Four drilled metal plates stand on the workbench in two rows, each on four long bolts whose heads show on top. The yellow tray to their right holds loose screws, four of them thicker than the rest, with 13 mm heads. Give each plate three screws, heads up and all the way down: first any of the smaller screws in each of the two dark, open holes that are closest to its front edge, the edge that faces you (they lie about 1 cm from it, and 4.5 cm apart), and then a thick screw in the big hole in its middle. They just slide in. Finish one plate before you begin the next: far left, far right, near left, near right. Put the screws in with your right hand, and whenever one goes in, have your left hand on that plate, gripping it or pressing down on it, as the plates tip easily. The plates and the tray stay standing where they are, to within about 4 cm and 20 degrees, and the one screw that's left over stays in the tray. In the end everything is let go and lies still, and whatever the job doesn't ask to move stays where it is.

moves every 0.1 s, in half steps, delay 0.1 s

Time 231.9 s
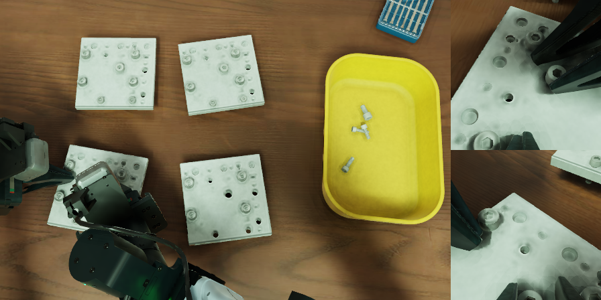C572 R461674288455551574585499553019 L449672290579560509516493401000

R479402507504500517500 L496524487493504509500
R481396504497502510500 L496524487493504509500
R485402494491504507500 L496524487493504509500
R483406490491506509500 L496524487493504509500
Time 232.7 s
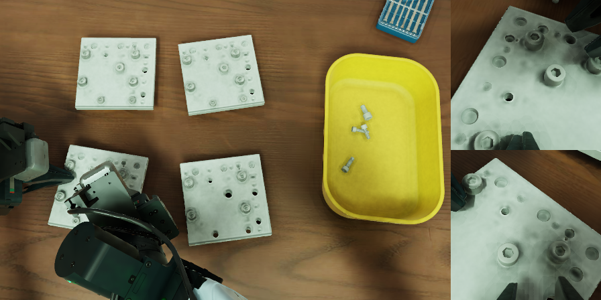C572 R469671282469569565586492550019 L449672290579560509516493401000

R466420500501504520500 L496524487493504509500
R460418501503502523500 L496524487493504509500
R460420501501502520500 L496524487493504509500
R462422499501502520500 L496524487493504509500
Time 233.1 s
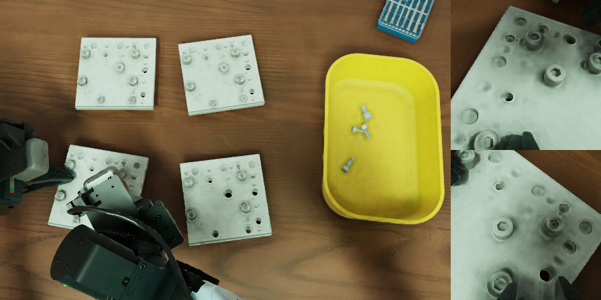C572 R470671280473573562587491549019 L449672290579560509516493401000

R462422499501502520500 L496524487493504509500
R459422503503502523500 L496524485493504509500
R455422508507500525500 L494524487493504509500
R452422512507500527500 L496524487493504509500
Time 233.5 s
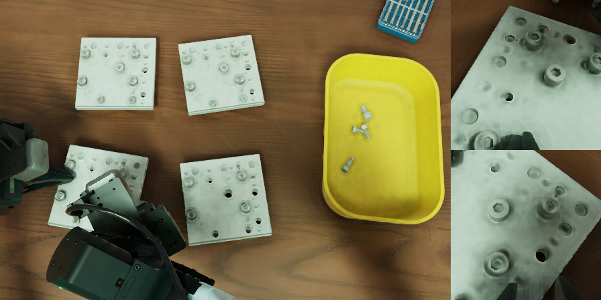C572 R471671279475575561587490548019 L449672290579560509516493401000

R454424510507498525500 L496524487493504509500
R452424510509498525500 L496524487493504509500
R454424510509498525500 L496524487493504509500
R461434509507500521500 L496524485493504509500
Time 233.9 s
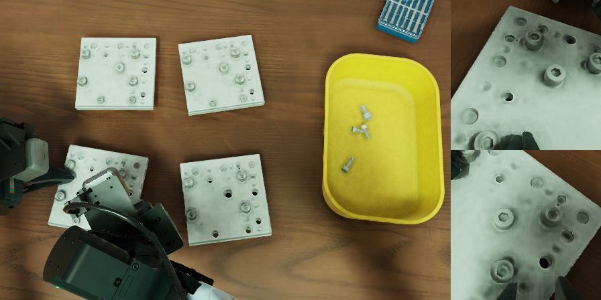C572 R467665279470572562588495548019 L449672290579560509516493401000

R475460505504500515500 L496524487493504509500
R488486502501500506500 L496524485493504509500
L496524485493504509500
L496524485493504509500
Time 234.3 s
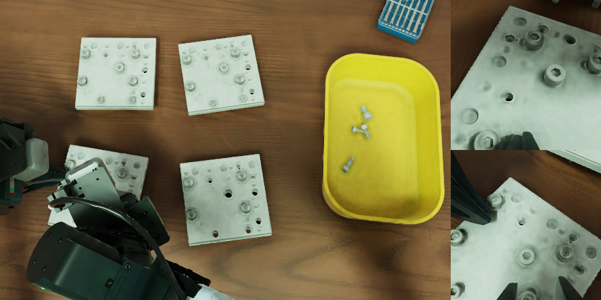C572 R465661280467570563588498548019 L449672290579560509516493401000

L496524487493504509500
R514482504492492497500 L496524487493504509500
R527462510487484492500 L496524487493504509500
R548454518483478490500 L496524485493504509500
R564450534485476492500 L496524487493504509500
